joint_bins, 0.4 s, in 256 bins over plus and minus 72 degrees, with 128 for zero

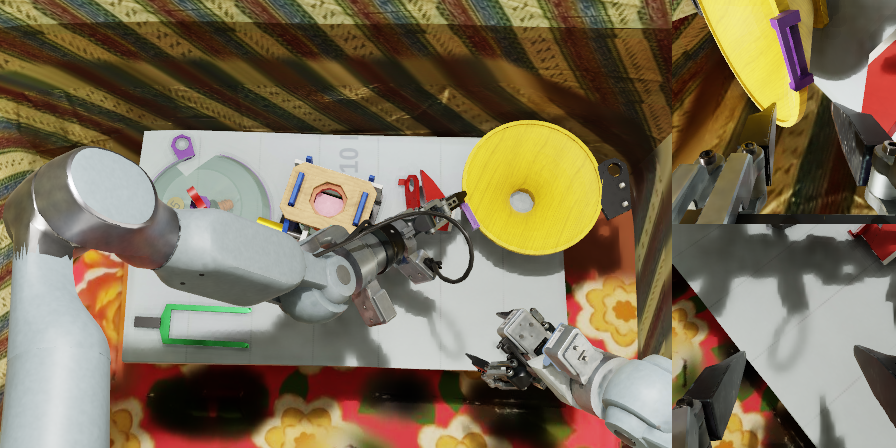R joints 42 11 -128 123 57 -9 1, 300 -200 125, 33 48 -81, 82 -57 0, 72. L joints -15 -79 108 -88 4 36 -17, 504 -150 104, 60 -64 -48, -5 57 -82, 36. Camera 117 -5 1316, 27 2 -96, 7 -100 0

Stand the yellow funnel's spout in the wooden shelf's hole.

128 128 128 128 128 128 128 181 133 130 122 132 136 126 134 92
